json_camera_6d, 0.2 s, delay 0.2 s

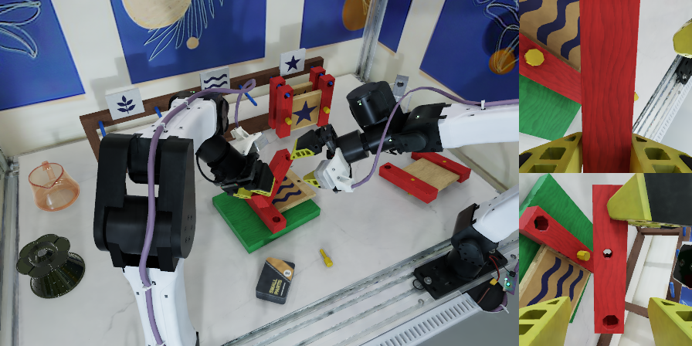R 86 -13 758, -84 33 43, -51 -74 -44, 54. L 5 40 745, 59 55 58, 77 -17 -62, 28. Camera 693, 0 -71 -70
{"right": {"position": [0.086, -0.013, 0.758], "rotation": [-0.174, 0.586, -0.791, -0.513, -0.740, -0.435], "gripper": 0.054}, "left": {"position": [0.005, 0.040, 0.745], "rotation": [0.240, -0.815, 0.527, 0.768, -0.173, -0.617], "gripper": 0.028}}

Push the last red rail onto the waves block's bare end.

{"right": {"position": [0.069, -0.008, 0.767], "rotation": [-0.178, 0.584, -0.792, -0.512, -0.742, -0.433], "gripper": 0.055}, "left": {"position": [0.005, 0.040, 0.745], "rotation": [0.240, -0.815, 0.527, 0.767, -0.173, -0.618], "gripper": 0.000}}
